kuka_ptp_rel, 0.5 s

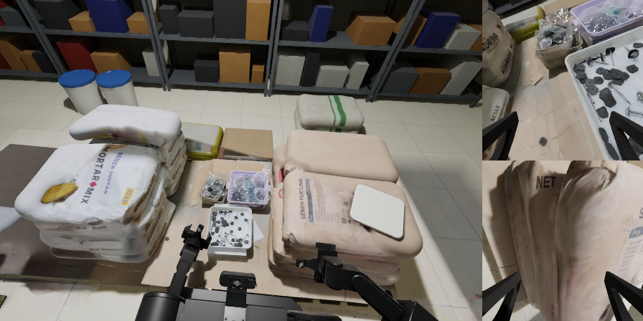R joints -14 80 3 -143 -56 36 81, 274 -298 333, 61 -2 -79, 79 0 61, 87. L joints -2 -12 -5 105 -3 -6 -36, 445 225 105, 90 -4 -43, -18 -94 -28, 95. Camera -86 -7 1218, 68 4 -73, 9 -100 3

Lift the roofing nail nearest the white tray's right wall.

R: PTP_REL {A1 -3.93, A2 -8.56, A3 14.94, A4 -4.37, A5 15.15, A6 -2.99, A7 1.50}
R: GRIP(40.9)
L: PTP_REL {A1 8.83, A2 -3.34, A3 -3.97, A4 -2.70, A5 11.53, A6 -11.53, A7 -14.04}
L: GRIP(68.5)
